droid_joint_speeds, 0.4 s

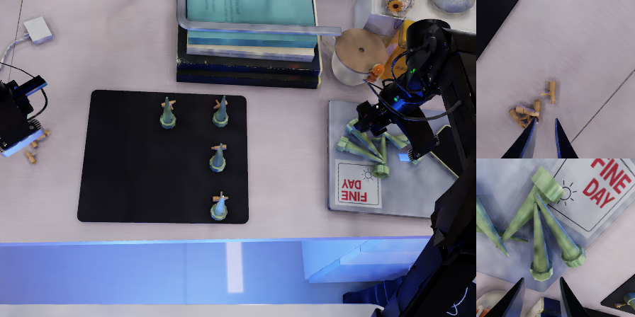R joints -9 114 97 -70 -9 140, 394 -327 86, 3 14 -99, -54 84 10, 32. L joints 4 124 100 -78 10 145, 365 294 41, -23 -20 -95, -64 77 -1, 17. Camera 1 4 849, 38 -11 -92, -1 -99 11

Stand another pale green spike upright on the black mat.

[-0.16, -0.05, -0.43, 0.47, -0.40, -0.10, 0.64, -0.07, -0.16, -0.43, 0.21, 0.05, -0.07, 0.81]
